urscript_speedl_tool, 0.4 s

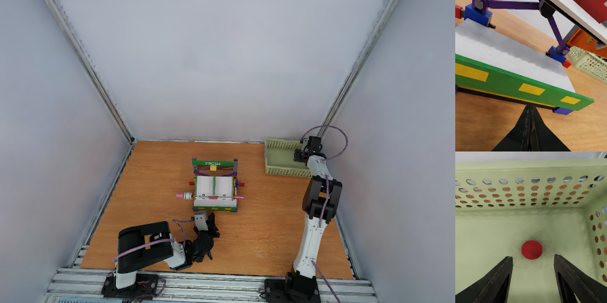R 411 840 658, 9 76 65, 99 0 -14, 42. L -64 846 316, 27 25 93, 87 -48 -12, 0. Camera 895, 0 77 63, 100 0 0

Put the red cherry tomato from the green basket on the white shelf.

speedl(in_tool([-0.005, 0.000, 0.033, 0.00, -0.01, 0.00]), a=5) # right
rq_move(139) # right
speedl(in_tool([0.000, 0.000, 0.000, 0.00, 0.00, 0.00]), a=5) # left
rq_move(255) # left
